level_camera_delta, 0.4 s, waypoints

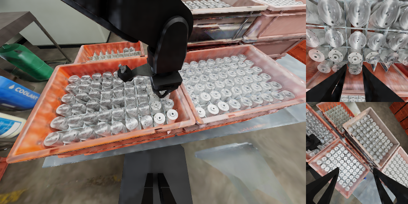R 277 -83 314, -33 83 45, 55 -22 81, 84. L 26 229 174, 1 100 0, -20 1 98, 39. Base. Camera 444, 0 87 50, 100 0 0

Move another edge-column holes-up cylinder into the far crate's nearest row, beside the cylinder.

R500500500500500500501 L500512502501500501499 B500500500
